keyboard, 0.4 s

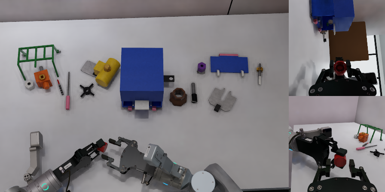R -91 963 323, -92 1 38, 38 -5 92, 39. L -120 964 333, 79 -4 61, -2 -100 -4, 26. Camera 1039, 0 89 45, 100 0 0

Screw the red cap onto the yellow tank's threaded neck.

R> a9 w4 x1 L> x26
